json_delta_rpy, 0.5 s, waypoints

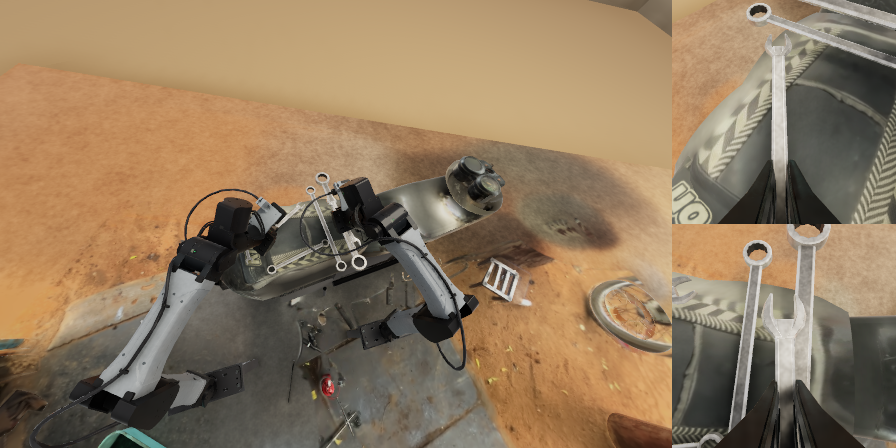R 360 -178 63, 58 12 -80, 20 -98 0, 13. L 359 25 50, 47 -54 -70, -80 -60 -7, 10. Camera 58 -3 643, 41 -23 -88, -26 -96 13

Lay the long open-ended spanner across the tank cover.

{"right": {"position": {"x": 0.0, "y": 0.0, "z": -0.1}, "grip": 0.00}, "left": {"position": {"x": -15.3, "y": 19.8, "z": -1.6}, "rotation": {"roll": -0.8, "pitch": 2.8, "yaw": 42.8}, "grip": 0.00}}
